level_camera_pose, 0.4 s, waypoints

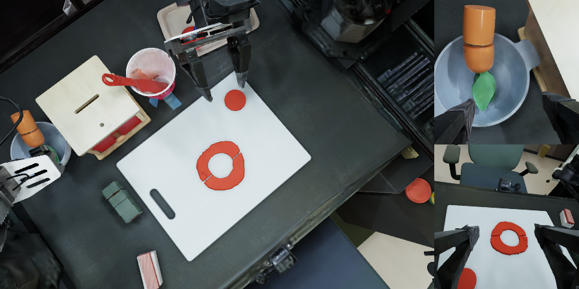R 16 514 169, 31 41 -86, -85 -29 -44, 62. L -340 551 51, -23 79 57, 92 0 38, 50. Camera 693, 0 99 13, 100 0 0
R504629292531541414415471456062 L415638263477579557592500538050

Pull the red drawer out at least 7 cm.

R504628292531541414415471456062 L449640265463578551582500558050
